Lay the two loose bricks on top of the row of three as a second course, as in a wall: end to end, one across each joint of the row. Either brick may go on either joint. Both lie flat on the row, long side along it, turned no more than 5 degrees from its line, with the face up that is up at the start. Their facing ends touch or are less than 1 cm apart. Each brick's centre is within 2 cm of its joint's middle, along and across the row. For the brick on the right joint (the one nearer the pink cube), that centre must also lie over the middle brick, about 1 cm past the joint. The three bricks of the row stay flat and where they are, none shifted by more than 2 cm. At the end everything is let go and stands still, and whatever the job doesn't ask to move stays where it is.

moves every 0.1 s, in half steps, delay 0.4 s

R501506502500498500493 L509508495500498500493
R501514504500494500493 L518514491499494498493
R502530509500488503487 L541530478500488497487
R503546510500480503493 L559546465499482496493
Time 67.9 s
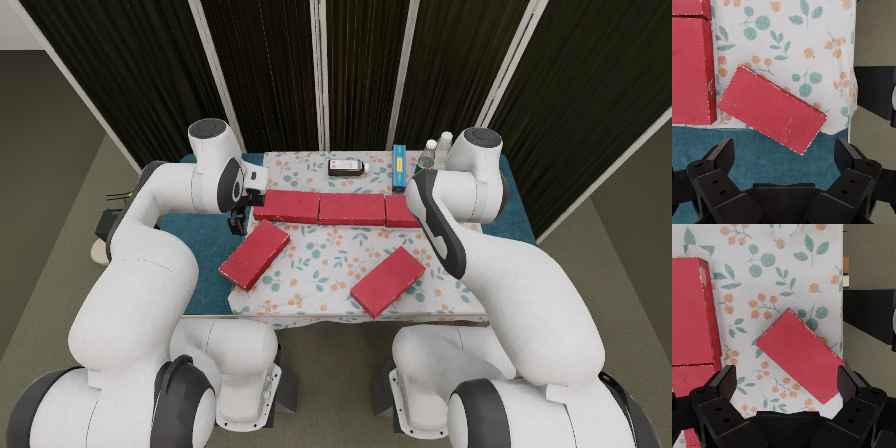C559 R566703368498600501492501400085e560619249 L439701374500600502497502400085e436618254

R503554510498480504494 L562552463501482494494
R503562513497478505492 L567556456502480496493
R502566516497478505493 L568556453503480495493
R502570519497476505493 L571556451505478493494
R501558514495480504500 L553544460506482495500
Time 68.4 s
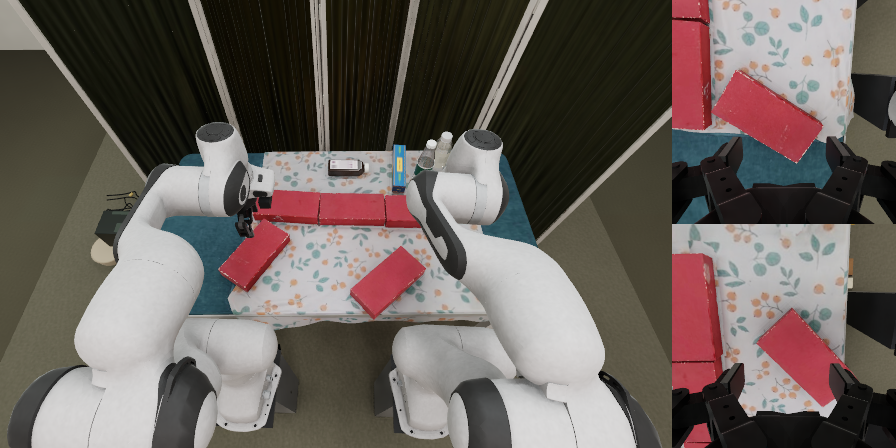C559 R567705369497600503498503400072e560618250 L446706372500600500503500400071e436619254

R501558514495480504493 L552544459505482496493
R501558514495478504493 L556546458505480493493
R502564516495476504493 L565552456505478493494
R503556513495482504500 L550544463503482495500
R503558513495482504494 L551546462505482496494
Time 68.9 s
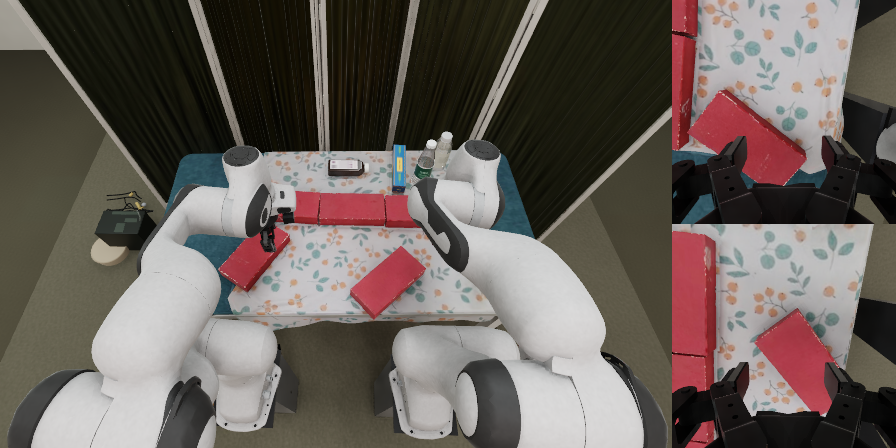C559 R567714371495600502510502401064e563616255 L457714365503600500513500401064e436620251

R503560513495480504494 L556548461503480495494
R502566516495476504494 L563554457505476493494
R502556512495482504500 L550544463505482496500
R500560513495480504500 L550546463505482496500
R501562514495480504500 L554548462503480495500
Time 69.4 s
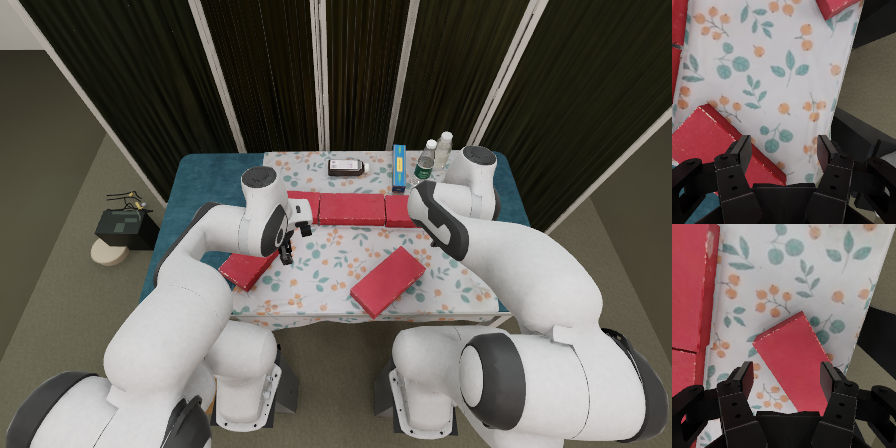C559 R568722373493600500522502402052e564614262 L468722359506600501524500403051e435622249

R500566516495476507500 L562554458503478495500
R500556513495482507500 L547546465502482496500e502498503
R498558514495482507500 L549550466500482497500e507492512
R497560515495482507500 L555554466500480497500
R497562518495478507500 L564562462501478494500
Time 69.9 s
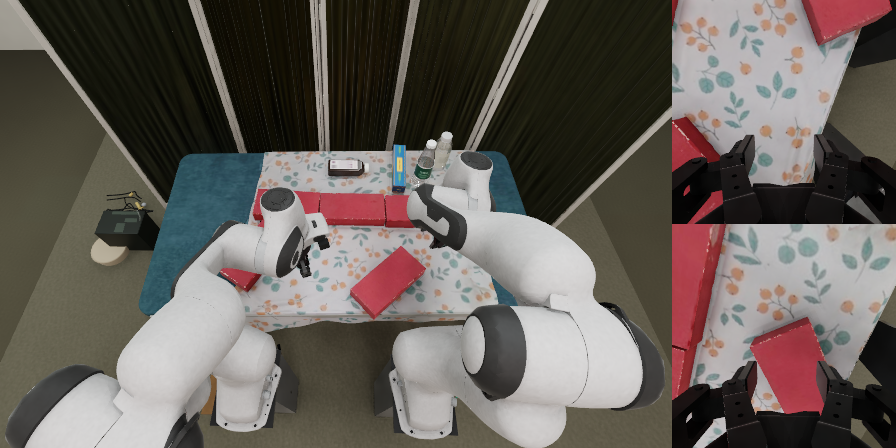C559 R568730375492600499534502406051e566612271 L479730353508600504535501406051e434622248

R497554518497484505500 L552556466499482496500
R498556520494482505500 L554558465498482497500
R499558521494482505500 L558560464498480497500
R500562523494478505500 L566566460498478494500
R502554522495484504500 L554556465496482495500
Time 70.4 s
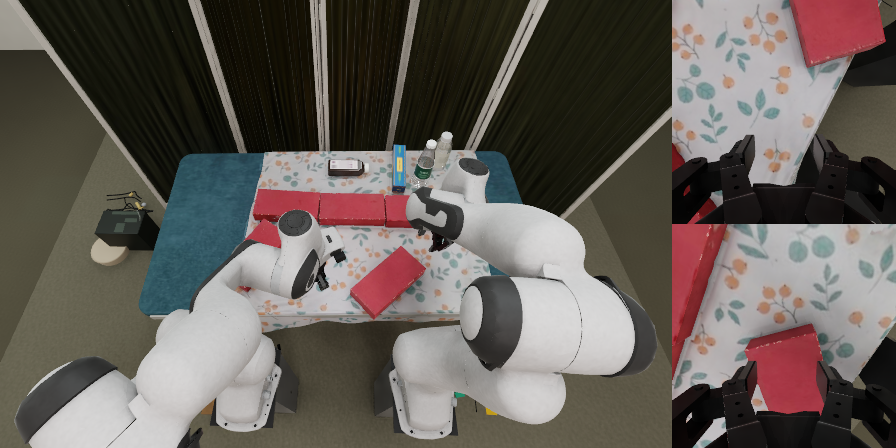C559 R569738376490599496545501411051e566611280 L490737346510599508545502411051e435621249

R502558522495482504500 L557558462495482497500e547472568
R501558520495482504500 L558556464496482495500e553474570
R501556520495482504500 L562552466498482497500
R502552519495484504500 L557548469498482497500
R501544517495488504500 L545538479495486497500
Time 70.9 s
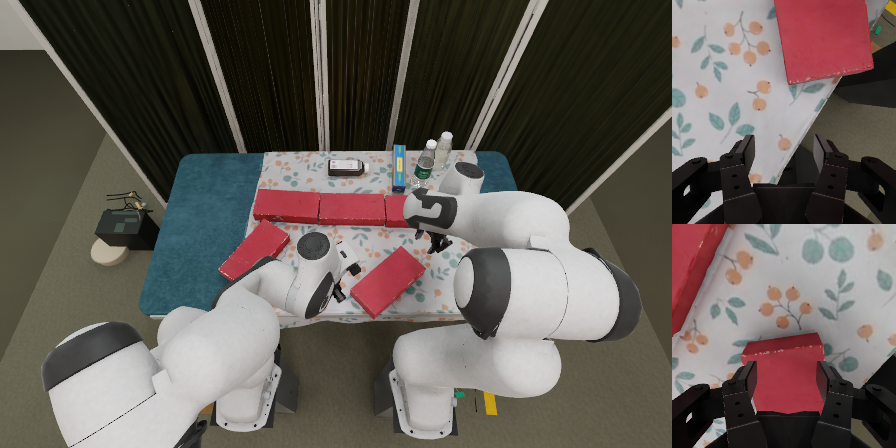C559 R569746378489599493554501416051e566611290 L499746341511599510554502416051e438617257

R502538516495490504500 L539534484493488495500
R501534514497492502500 L531530488493488495500
R501532514497492502500 L528528488495488497500
R500530513497494502500 L526526487495490497500
R499530511497494502500 L524522488496490498500
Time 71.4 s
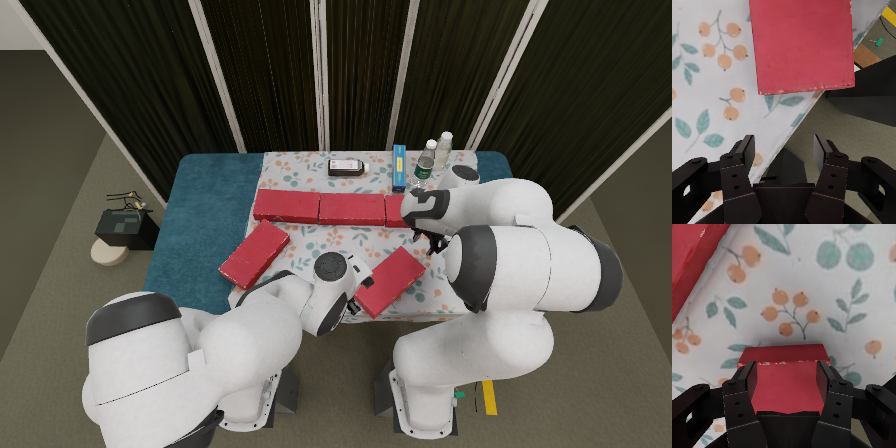C559 R569752380488599490562500422051e565611298 L508752335512599512560503420051e444615264

R500528510498494501500 L522520490498492497500e527496534
R500528510498494501500 L522520490498492497500
R500528510 L521520491498492497500
R500524510 L517516492495494497500
R499522508 L512514493495494497500
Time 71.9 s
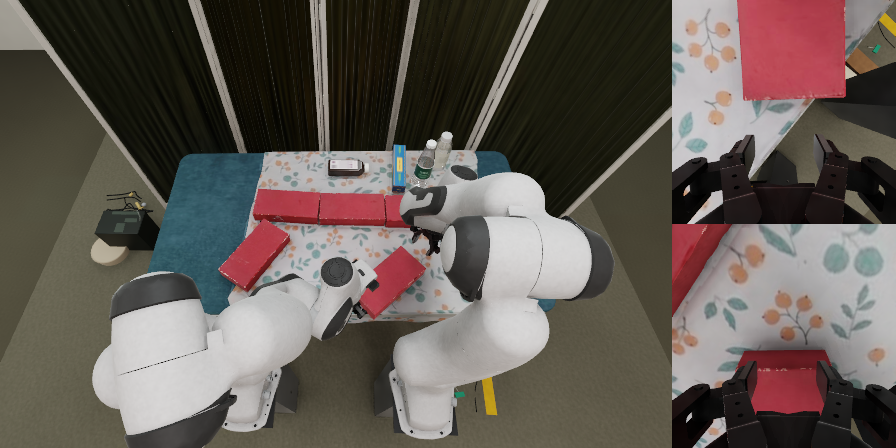C559 R569754381488599489565500424051e564612302 L511755334512598512564502423051e448614269

R499520508 L509510495495496497500
R499518508 L507510497496496498500
R499518508 L507508497496496498500
R499516508 L507508497496496498500
R501516507 L507508497
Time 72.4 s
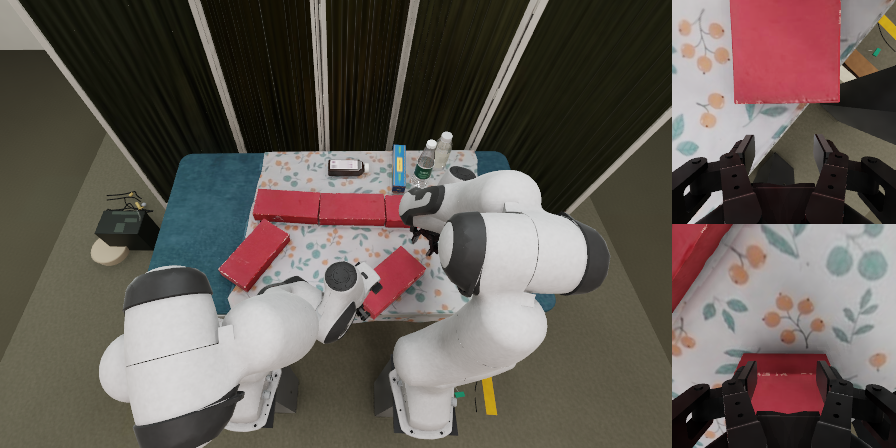C559 R569756381488599489566500425051e564612304 L513756333512598513565502424051e451614271

R501512504 L505506496
R501508502 L503506498
hold
hold
R499494498
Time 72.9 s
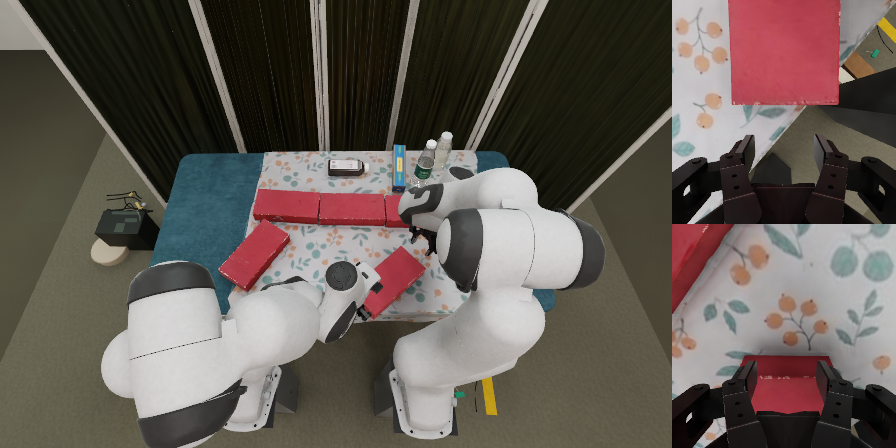C559 R569758382487599488566500425051e564613306 L514757333513598512566500425051e451613273

R499494498 L498496501
R499494498 L498496501
R499494498 L497496502
R499494498 L497496502
R498494497 L497496502
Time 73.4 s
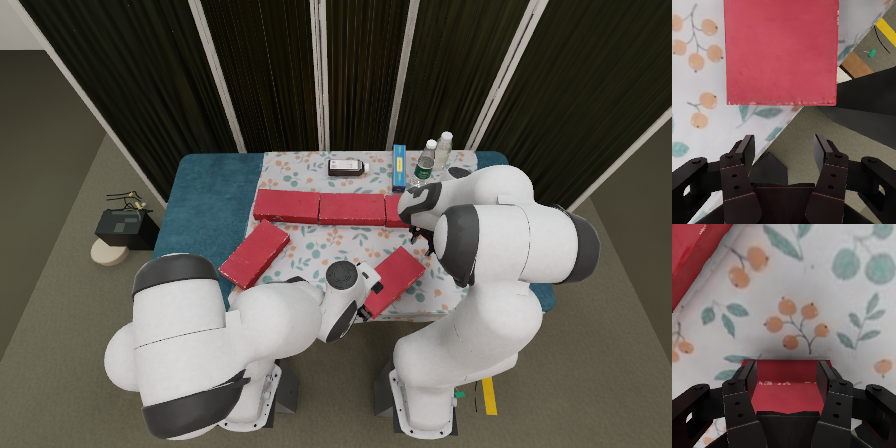C559 R570758382488599488566499425051e563614309 L514758332513599511567499425051e453613277

R498494497 L497496502
R499516498 L497518502
R500538497 L497540502
R500560497 L497562500
R502582493 L496564495
R502574493 L503564488490500498500e540504637
R501558494 L509548485488500492500e524506619
R494544492 L517538492490500490500e525510598
R487534493 L523536497493500491500e527514586
R479526486 L531528503494500492500e527514573
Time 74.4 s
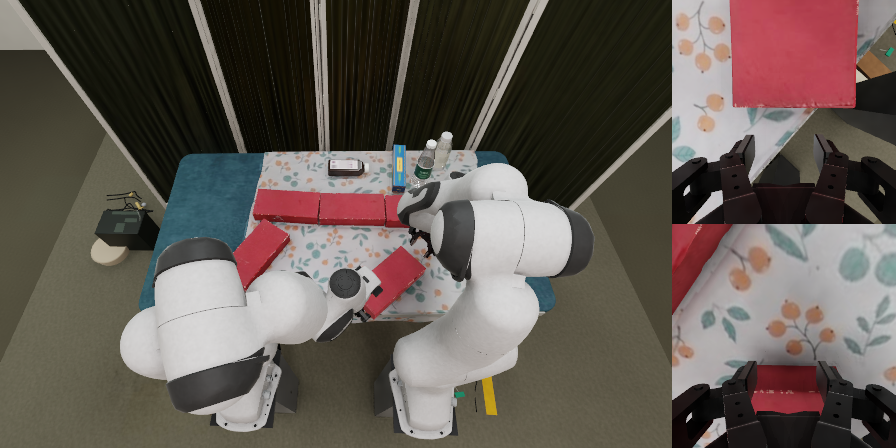C559 R569764382486599490566502425051e563615312 L513765334509598516566506425051e458614284

R473522478 L540522512494500492500e525514567
R473518473 L542516517494500492500e522514559
R475516472 L544512523495500494500e521512552
R480512478 L539508523e518512542
R482508481 L530508522e518510532
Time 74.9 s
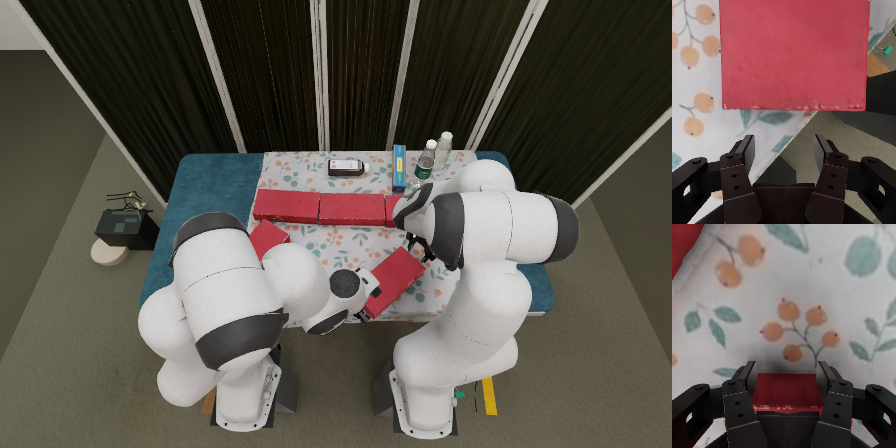C559 R567769381487598489566501425051e561616317 L514769334510598514567503425051e462614295

R486506483 L519510518
R483506478 L515510516
R481506477 L516508513
R481504477 L514506514
R481488477 L513490513
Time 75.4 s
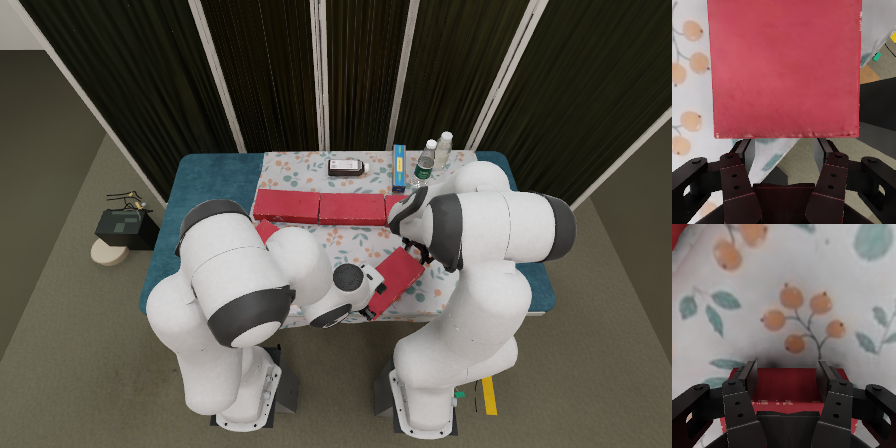C559 R566770379487599490567501426051e560616317 L518769336514598511567499426051e463615300

R484472477 L513474513
R485442478 L512444511
R488418479 L511416507
R492402486 L509394508e326472532
R493398495 L507380515e304478534
